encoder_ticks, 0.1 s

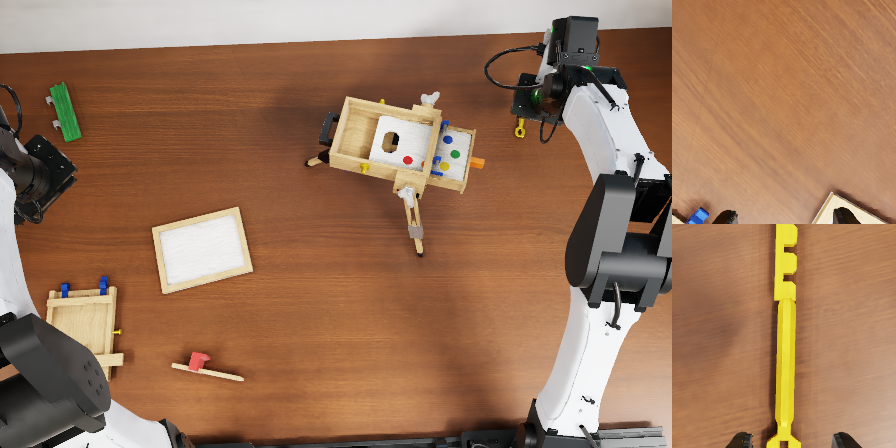R joints -7 132 108 -37 3 7, 556 -336 77, 48 -12 -87, -26 -96 -1, 26. L joints 23 103 95 -62 -1 -24, 379 414 185, 30 13 -94, 71 -70 13, 30. Camera 27 32 896, 37 -2 -93, -5 -100 0
1967,3547,3275,1629,2087,2123,26,2315,3219,3127,1340,2041,1780,30

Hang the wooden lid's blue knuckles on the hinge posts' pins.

1970,3547,3277,1630,2096,2127,26,2389,3267,3179,1276,2105,1767,30
